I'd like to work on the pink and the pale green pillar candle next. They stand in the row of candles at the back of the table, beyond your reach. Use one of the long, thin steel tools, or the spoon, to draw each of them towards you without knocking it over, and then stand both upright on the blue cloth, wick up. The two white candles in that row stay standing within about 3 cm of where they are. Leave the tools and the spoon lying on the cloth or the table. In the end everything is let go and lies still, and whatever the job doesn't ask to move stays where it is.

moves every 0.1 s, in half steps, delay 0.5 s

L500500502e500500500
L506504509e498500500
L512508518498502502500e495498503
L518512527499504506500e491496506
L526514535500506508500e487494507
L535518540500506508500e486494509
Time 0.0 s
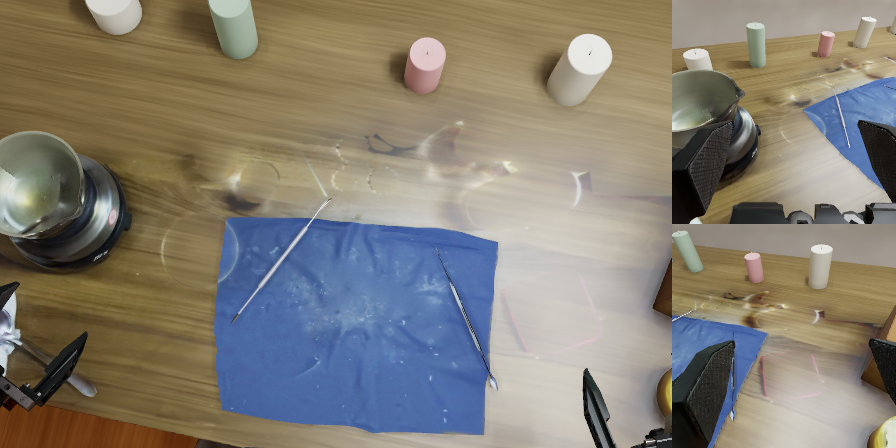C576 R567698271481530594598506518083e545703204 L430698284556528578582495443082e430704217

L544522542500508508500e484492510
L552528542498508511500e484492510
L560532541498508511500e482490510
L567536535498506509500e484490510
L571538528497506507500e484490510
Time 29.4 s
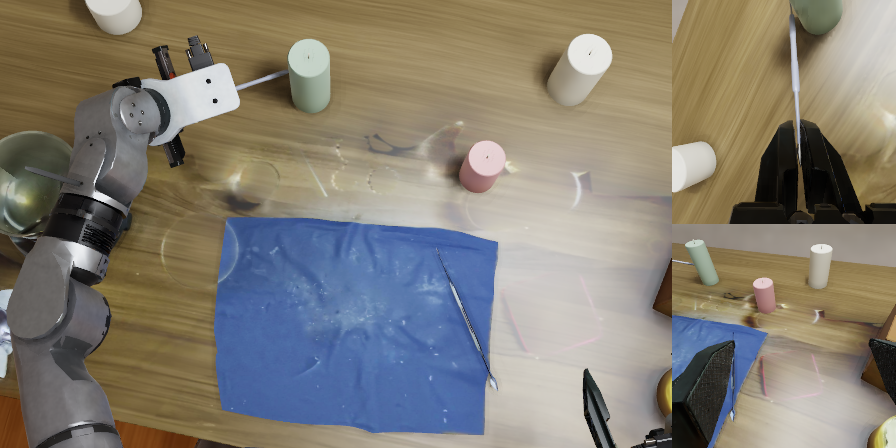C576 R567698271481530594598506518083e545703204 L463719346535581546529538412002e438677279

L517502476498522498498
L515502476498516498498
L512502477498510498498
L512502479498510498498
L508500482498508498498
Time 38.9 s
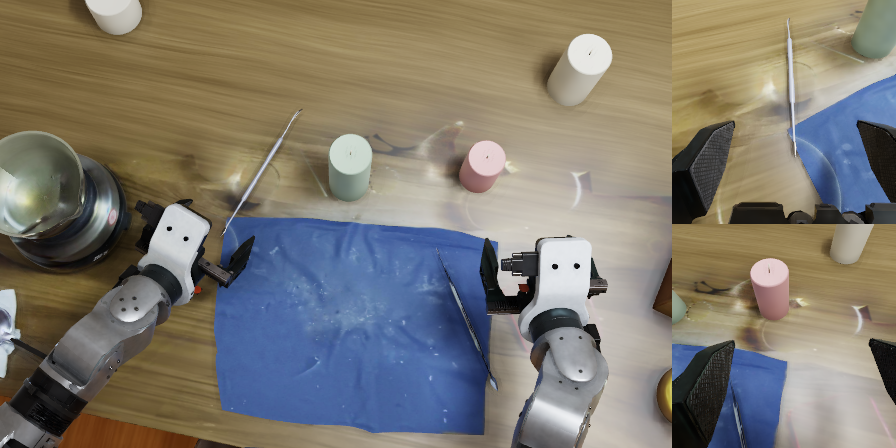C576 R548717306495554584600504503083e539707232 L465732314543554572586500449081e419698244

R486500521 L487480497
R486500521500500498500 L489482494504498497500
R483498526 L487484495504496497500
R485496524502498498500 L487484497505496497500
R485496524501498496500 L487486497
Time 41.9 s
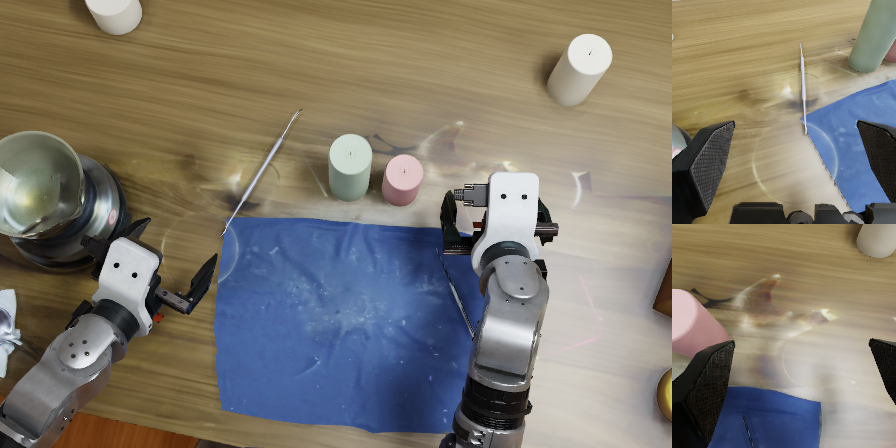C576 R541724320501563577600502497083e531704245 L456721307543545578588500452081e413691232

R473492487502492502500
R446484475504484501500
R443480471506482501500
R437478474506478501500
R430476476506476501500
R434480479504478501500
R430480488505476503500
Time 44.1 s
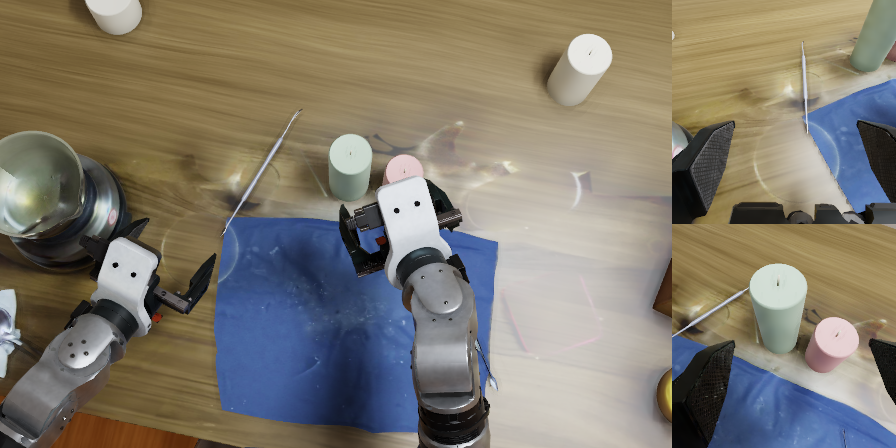C576 R509713317472555579594500534083e527704245 L456721307542545578588500453081e413691232

R494498499
R494498499
R494498499
R496498499
hold
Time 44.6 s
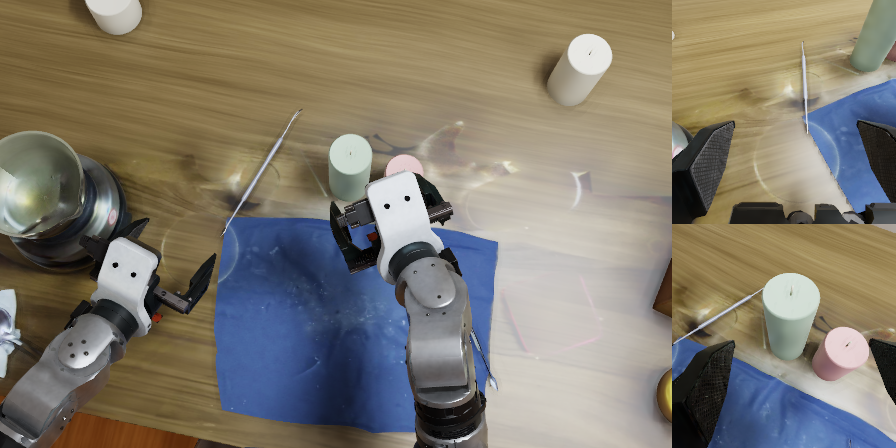C576 R507713318470555578593500536083e526704246 L456721307542545578588500453081e413691232

hold
hold
hold
hold
hold
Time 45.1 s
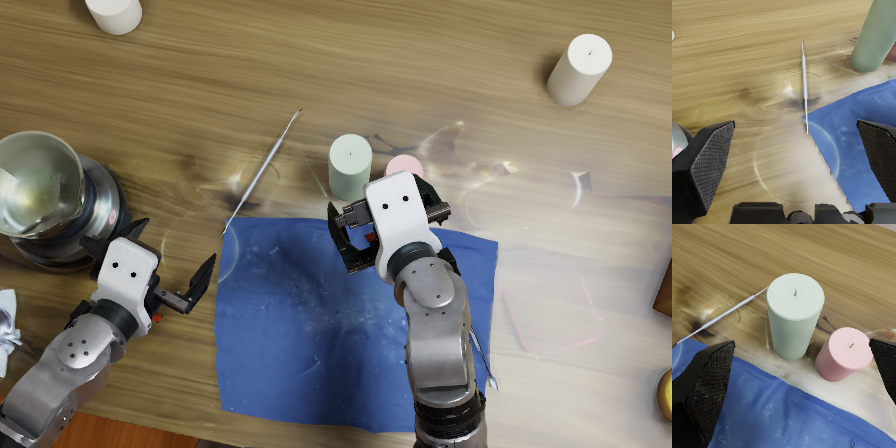C576 R506713318469555578593501537083e526704247 L456721307542545578588500453081e413691232

hold
R490516521
R482530543
R479540554
R483540555
R487534546
R490530541
R492522530
R493516524
R497508515502502498460
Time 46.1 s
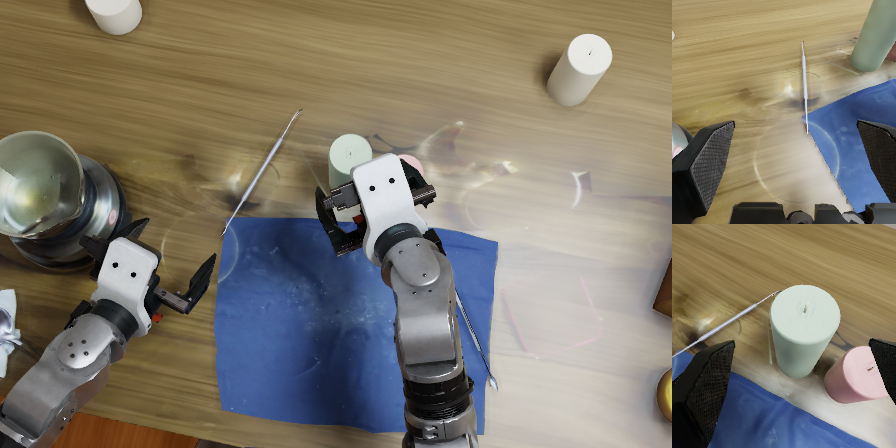C576 R502718325467554577593502538083e523702249 L456721307542545578588500453081e413691232

R498502509502500498460
R499498504502500500467
R498496502502500500486
R500496502502500498488
R498496502500500498488
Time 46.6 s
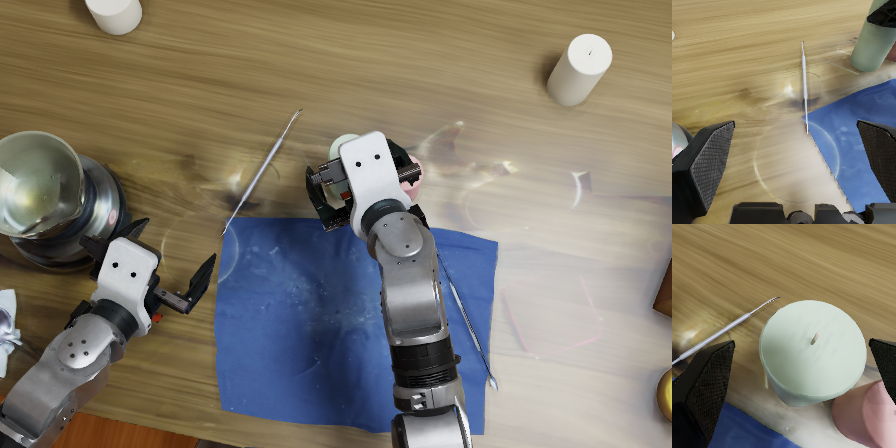C576 R500723332468555577593501537068e521700252 L456721307542545578588500453081e413691232

R498496502500500500488
R497482496
R496470491
R494458489
R493460487
R496474491
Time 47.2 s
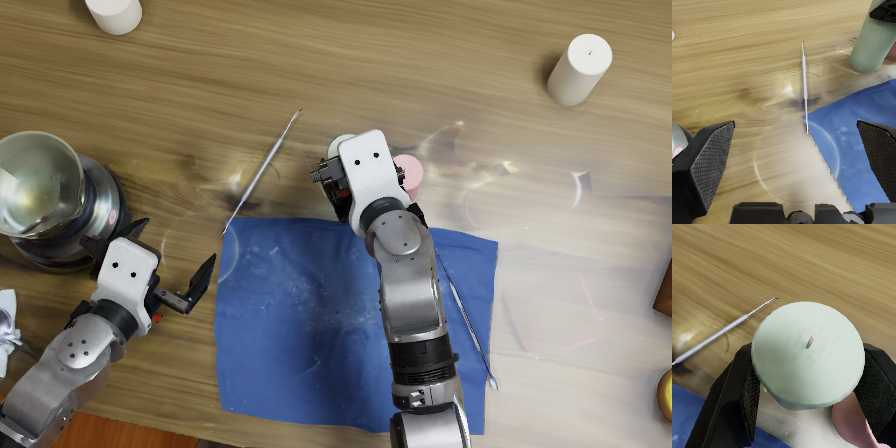C576 R500723332469555578593501537048e521699253 L456721307542545578588500453081e413691232

R499484496
R500494500
R500496500
hold
hold
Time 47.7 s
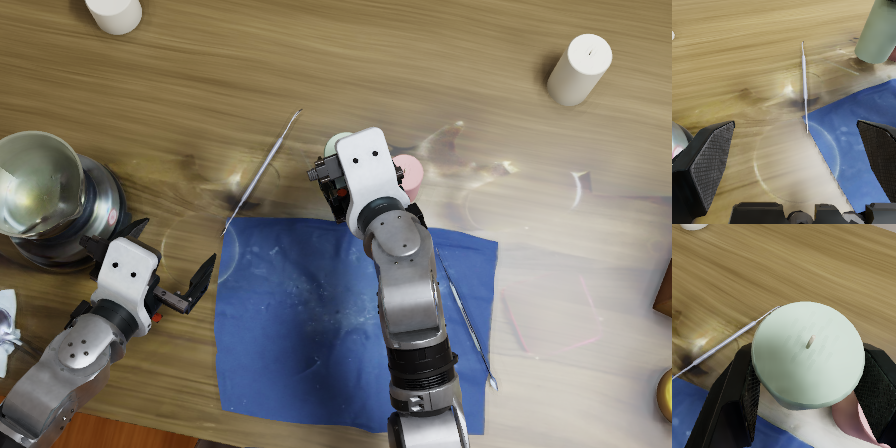C576 R499717330468554578593502536048e520699253 L456721307542545578588500453081e413691232

hold
hold
hold
hold
hold
R488500474502490498490
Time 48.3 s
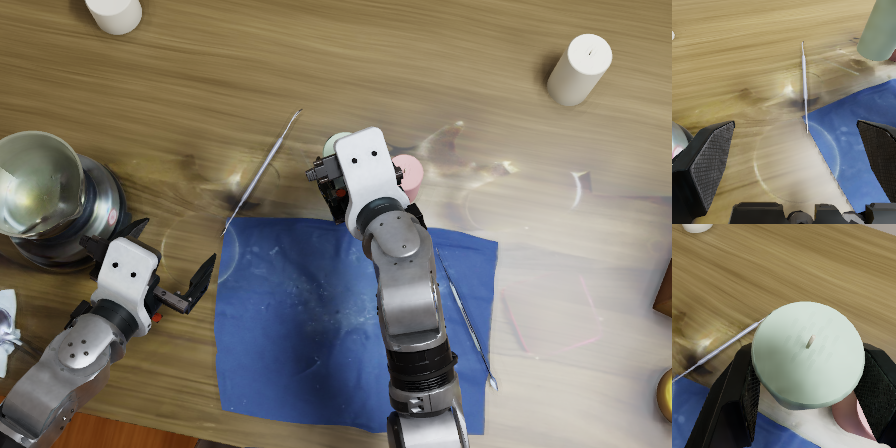C576 R499716330468554578593502536048e521700252 L456721307542545578588500453081e413691232

R474500446500482498490
R462500426500476500490
R463500422500476500490
R461500422500474500490
R462500426500476500490
R467516440500482502490
R476530452500488502490
R486534474500494502490
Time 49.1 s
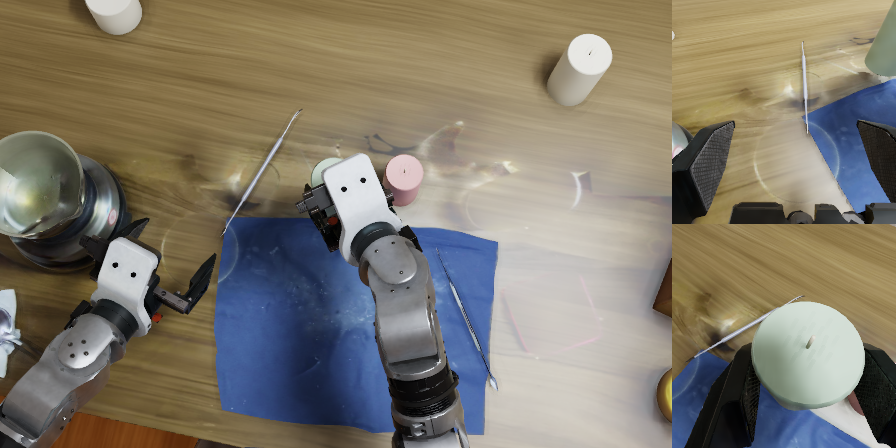C576 R495716321461555574589501546048e522703248 L456721307542545578588500453081e413691232

R490522492
R496514499
R500510498
R500506500500500500535
R500504500500500502535
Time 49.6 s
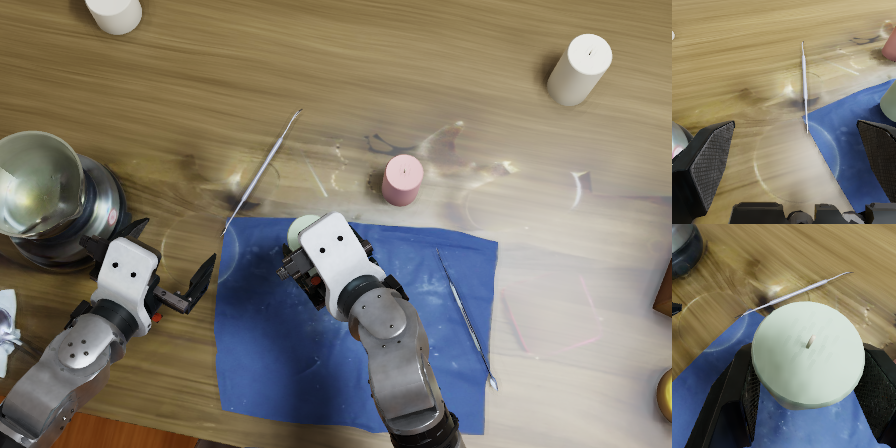C576 R488720307451555568582501558048e524707240 L456721307542545578588500453081e413691232

R500506498498500500524
R502508498496502501506
R504510497
R502508498
R502506498
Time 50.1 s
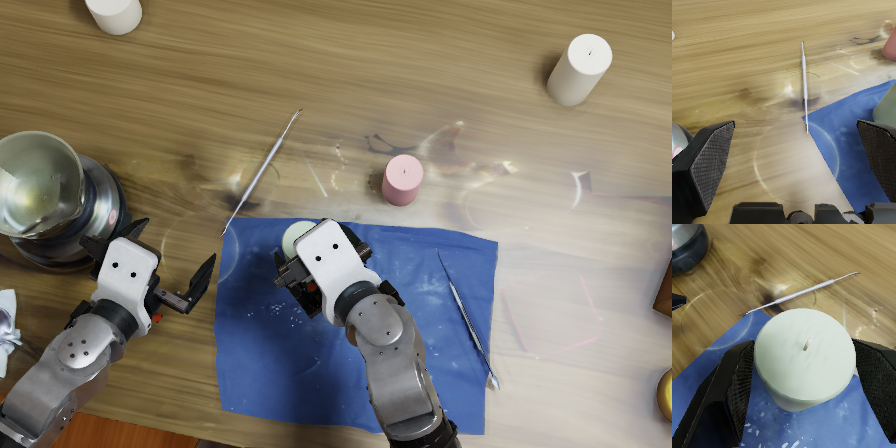C576 R488721307451554568581500559067e524708238 L456721307542545578588500453081e413691232

R510470488508500507500
R517436476517500515500
R522408467525498519500
R521402465527498521500
R540426475517508513500
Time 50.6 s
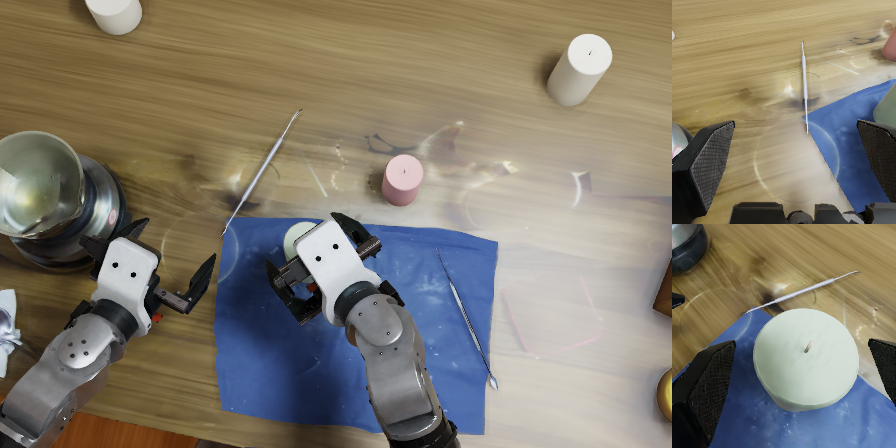C576 R488721307451554568581500558082e524709237 L456721307542545578588500453081e413691232

R559452488506520507500
R568494504489528498500
R571522516480530492500
R572542524473532489500
R575552527471534488500
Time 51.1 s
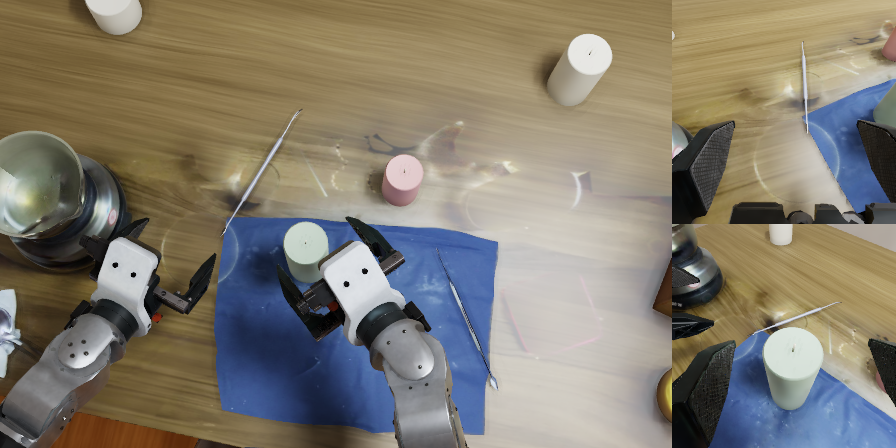C576 R493707302447539576582501557082e526710234 L456721307542545578588500453081e413691232

R570558532471534490500
R562558534475530489500
R551552530480524492500
R533542530487516495500
R519530531495510495500
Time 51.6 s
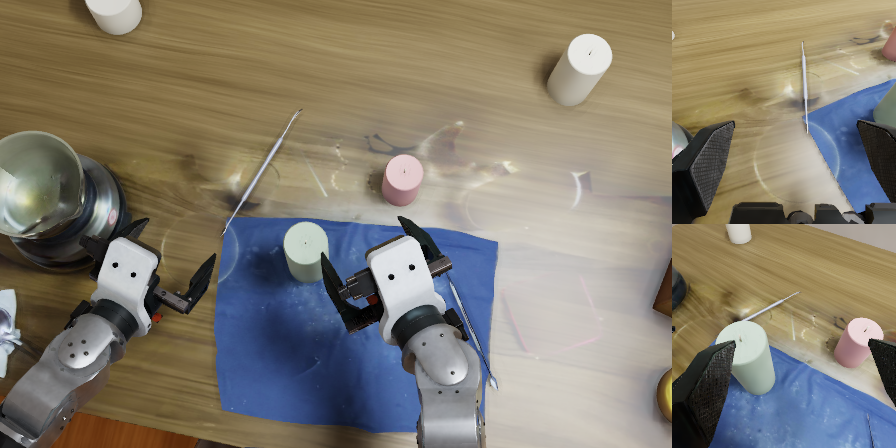C576 R506706304462545581591503541082e527709237 L456721307542545578588500453081e413691232

R512524528499506496500
R511520524499506496500
R509514523
R508510519
R508506517501502496500
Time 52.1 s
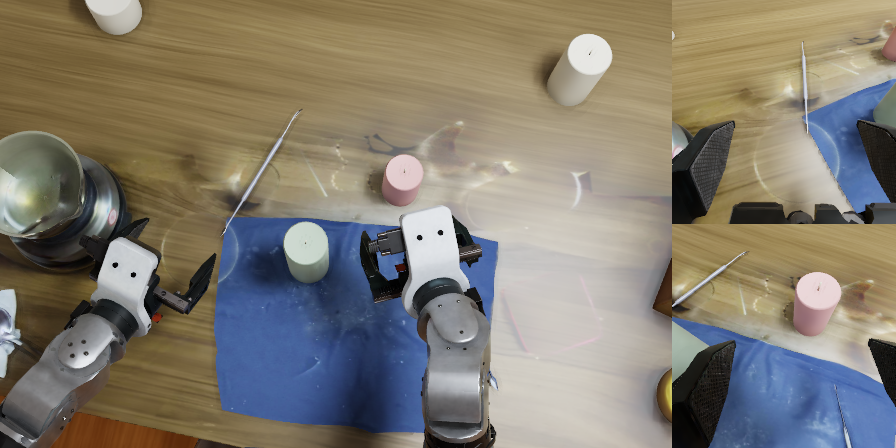C576 R516718310480560577597503523082e527707240 L456721307542545578588500453081e413691232

R506504517
R504506518502504498500
R503506516
R502500512
R504494507
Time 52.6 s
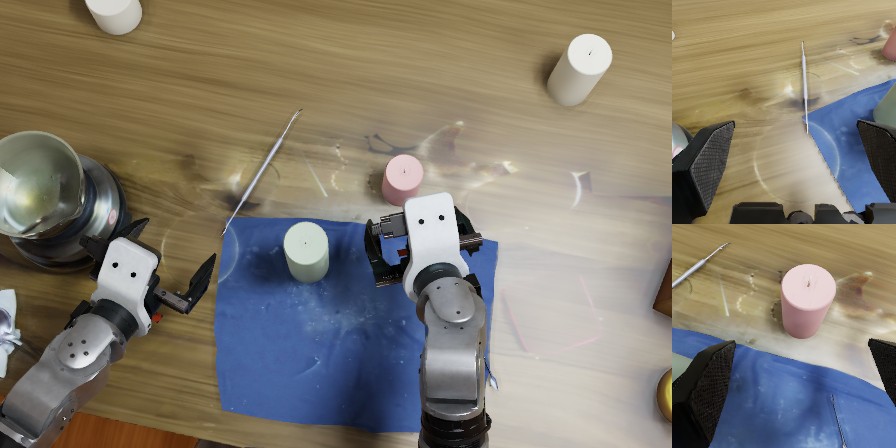C576 R518723314483563576598503520082e526707241 L456721307542545578588500453081e413691232

R503492505
R501492506
R501492504
R500494502
hold
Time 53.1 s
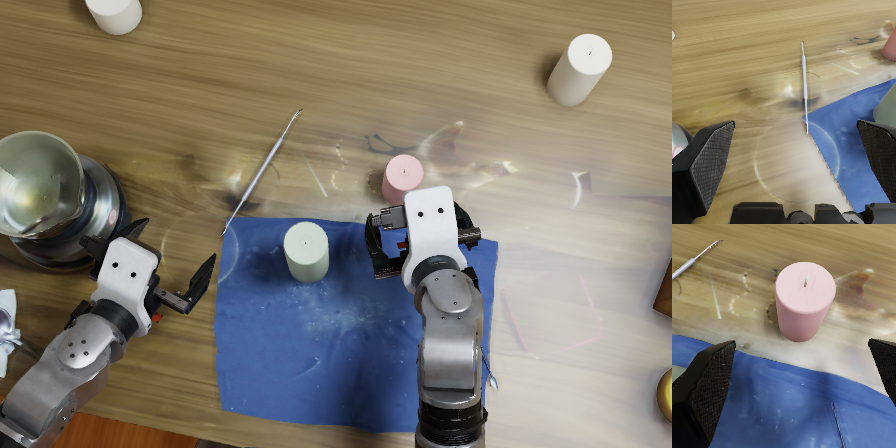C576 R518725316484563576598503518082e525706242 L456721307542545578588500453081e413691232

hold
hold
hold
R498516521
R495532542
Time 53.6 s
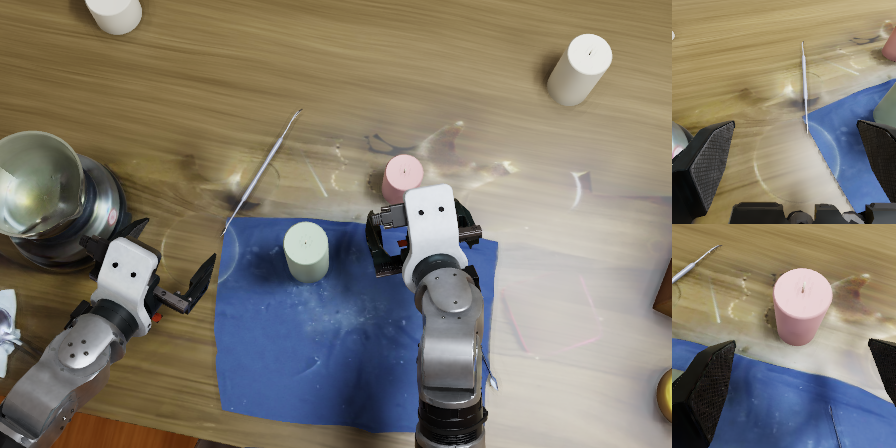C576 R518724317485562577598502518082e525706243 L456721307542545578588500453081e413691232

R494544550
R493548546
R494540540
R493536534
R491528524
R492522520
R492512512498500502460
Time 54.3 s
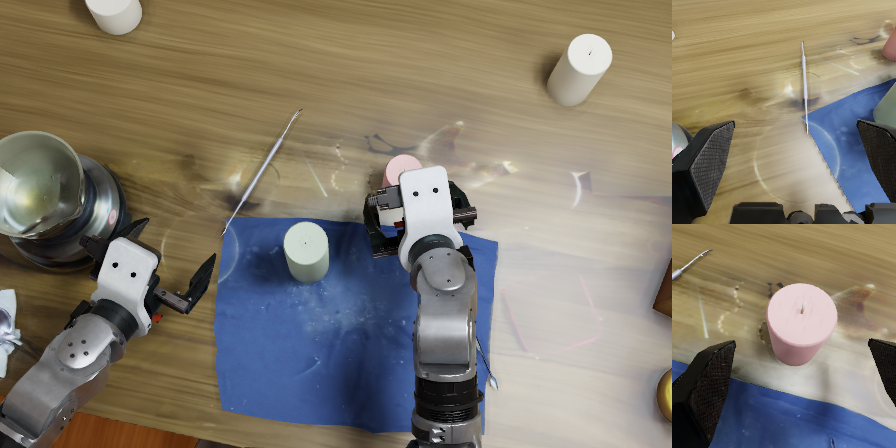C576 R518729323486562577598500518082e524704246 L456721307542545578588500453081e413691232

R493506506498500502460
R494502501498500502463
R496498501500500502483
R496498501500500502488
R496498501500498502488
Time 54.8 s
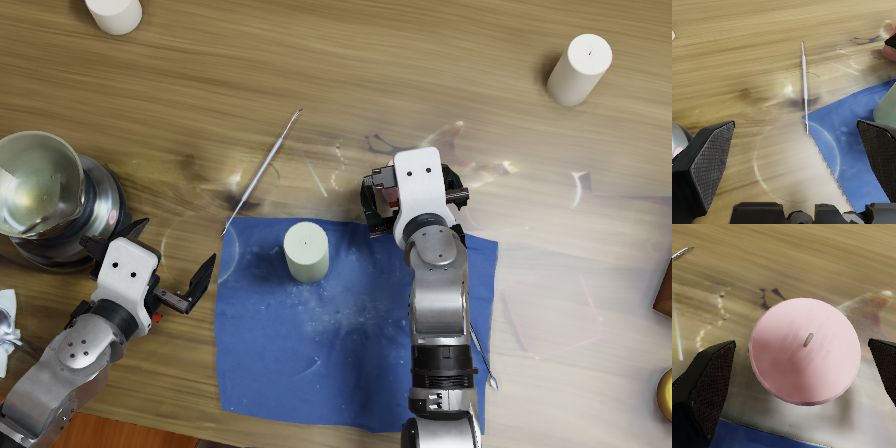C576 R518735330486563577598499518075e523701250 L456721307542545578588500453081e413691232

R496498501500498502488
R495484495
R496470491
R499460486
R501460485
R500474490
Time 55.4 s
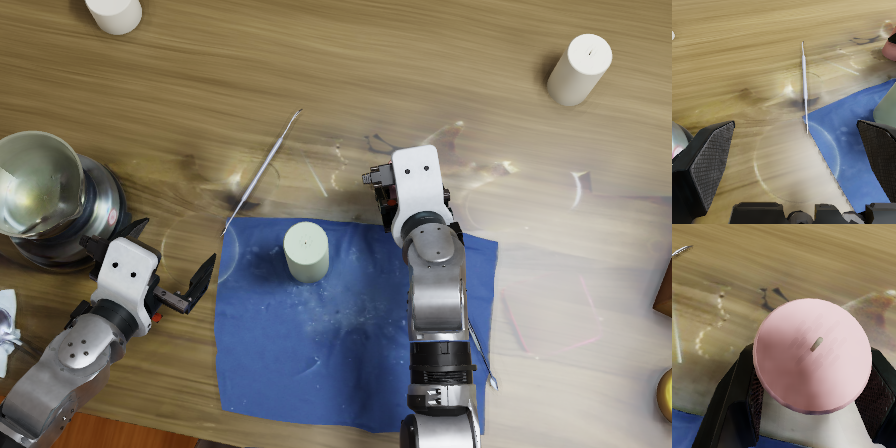C576 R517736330486563576598500518044e523701251 L456721307542545578588500453081e413691232

R503488493
R504500497
hold
hold
R504500497
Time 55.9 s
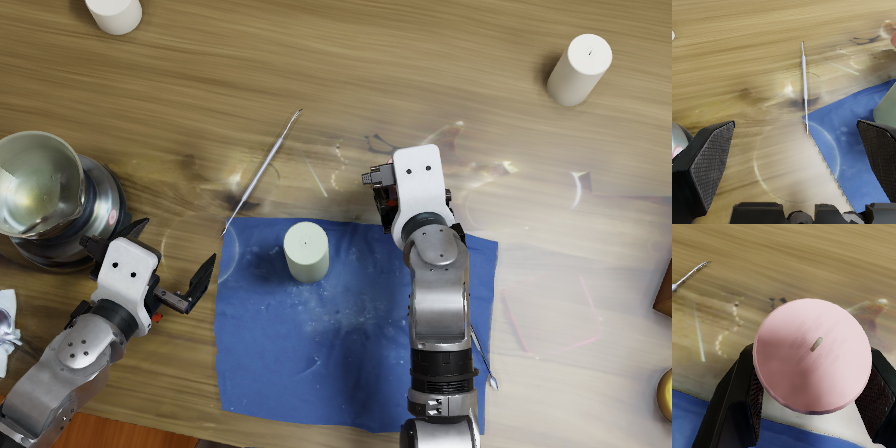C576 R516729328485562577598502518044e523702250 L456721307542545578588500453081e413691232

hold
hold
hold
hold
hold
hold
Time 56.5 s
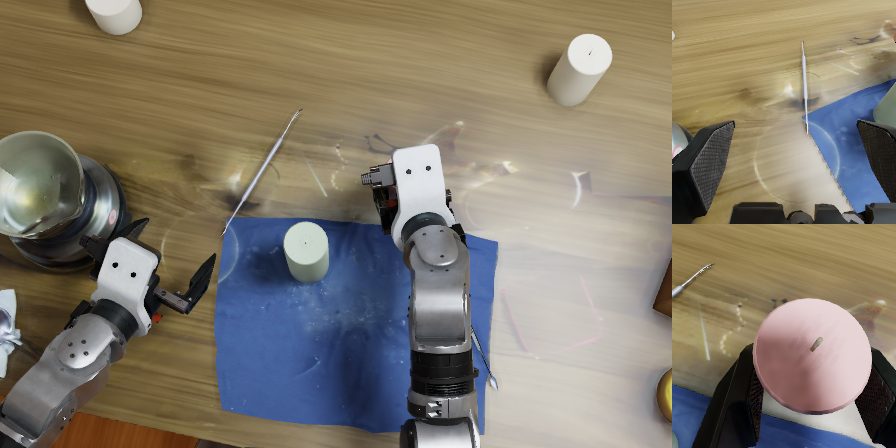C576 R516728328484563576598502519044e523702250 L456721307542545578588500453081e413691232

R500500471500494500490
R498502441500488500490
R496496423502482500490
R491488449504486501490
R489486449504484501490
R491494437502484502490
R491496420500480502490
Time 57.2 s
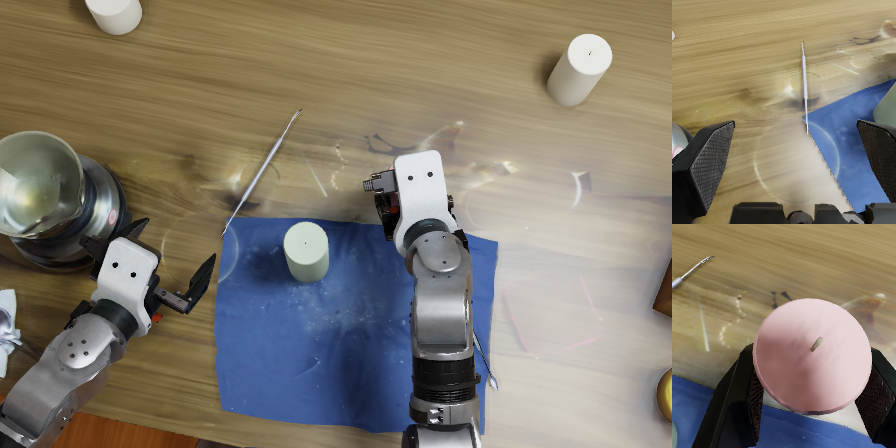C576 R517730322483564575598501521044e525704246 L456721307542545578588500453081e413691232

R491492447500486502490
R492506461503490504490
R492526463501492504490
R494532473503494504490
R494520493505496503490
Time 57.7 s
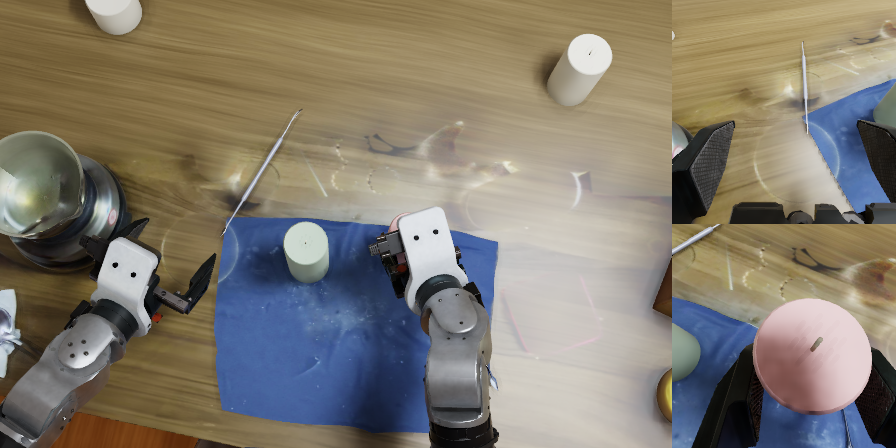C576 R517729307475564573595500533044e529709235 L456721307542545578588500453081e413691232

R494512501
R498508500
R498502500502500502539
R498502500500500502539
R500504498498500502528
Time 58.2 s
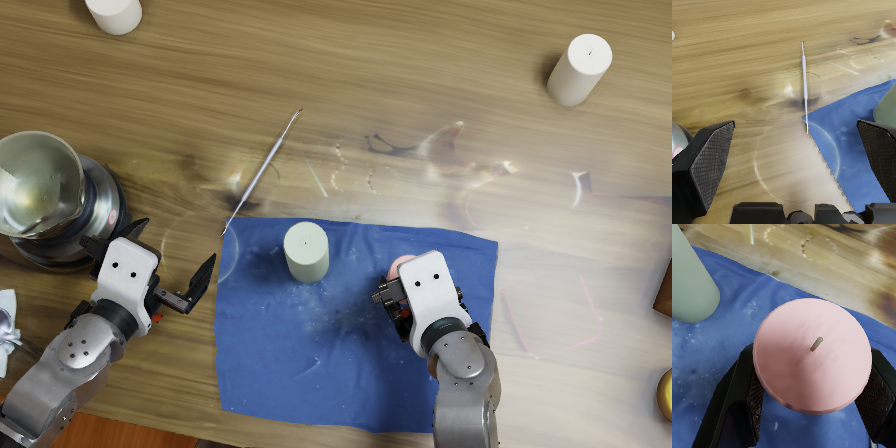C576 R516733300471564571593500537044e532711226 L456721307542545578588500453081e413691232

R499506496498502502508
R500504498
R502504498
hold
R506474489509500504500
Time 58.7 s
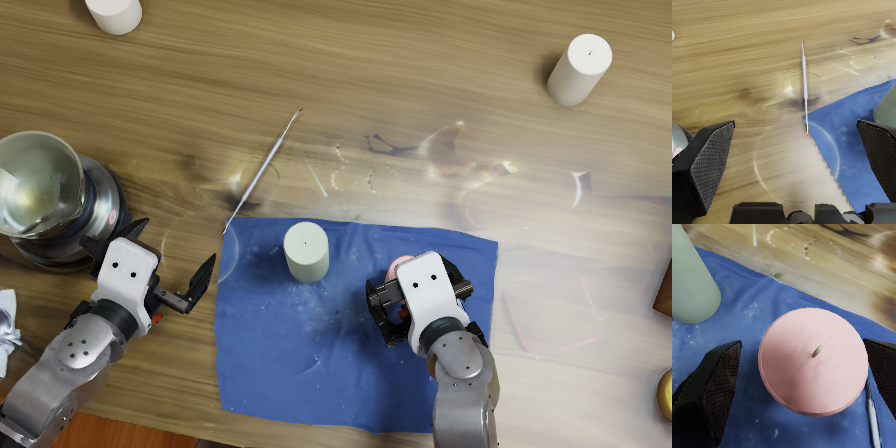C576 R516734301470562572592500539078e531711225 L456721307542545578588500453081e413691232

R512450477518500508500
R512426471527498511500
R512418471529498510500
R512416471531498510500
R512418471531500510500
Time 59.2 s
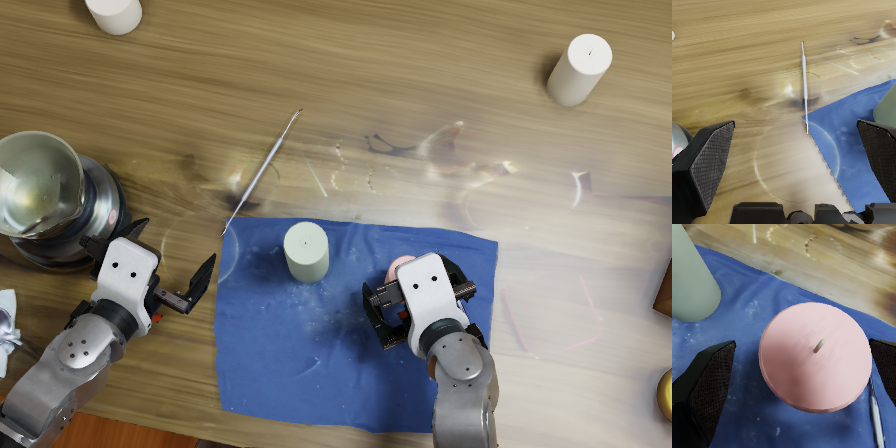C576 R516734300470562572593501538082e531711224 L456721307542545578588500453081e413691232

R508444482520500508500
R503470493511500504500
R498490498
R498496498
hold
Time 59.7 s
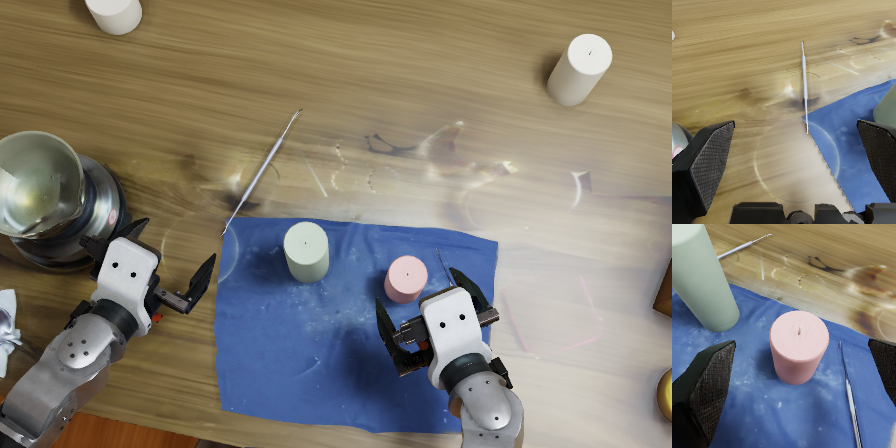C576 R519720293466547582593502538082e532711215 L456721307542545578588500453081e413691232

hold
hold
hold
hold
hold
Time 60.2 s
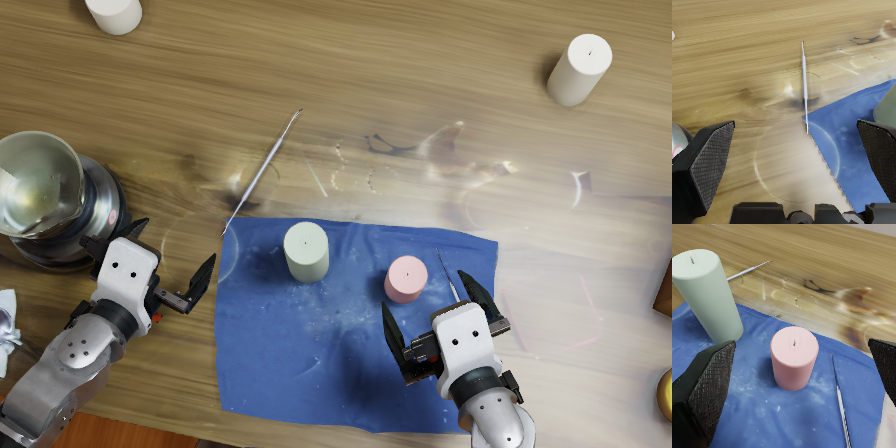C576 R520715292465540585593501537082e532710212 L456721307542545578588500453081e413691232

hold
hold
hold
hold
hold
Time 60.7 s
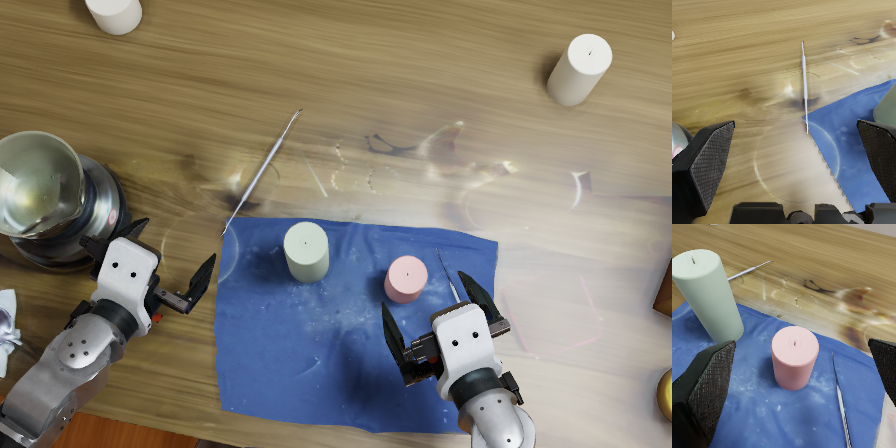C576 R520715292465540585593501537082e531710212 L456721307542545578588500453081e413691232

hold
hold
hold
hold
hold
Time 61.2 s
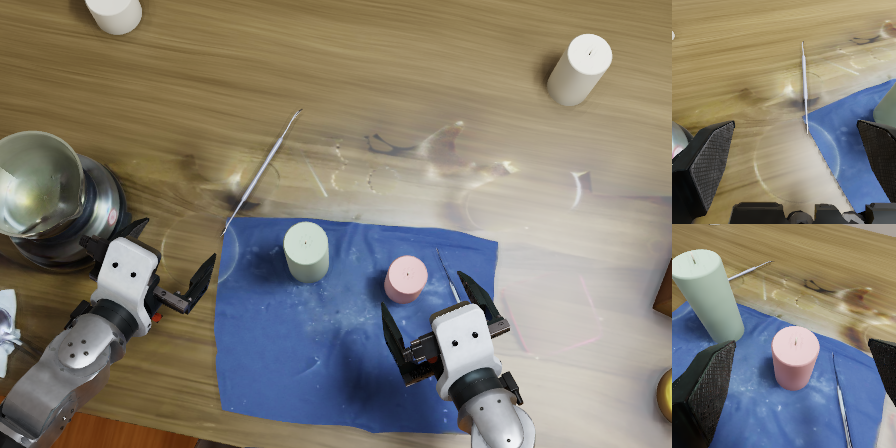C576 R520715292465540585593501537082e531710212 L456721307542545578588500453081e413691232

done
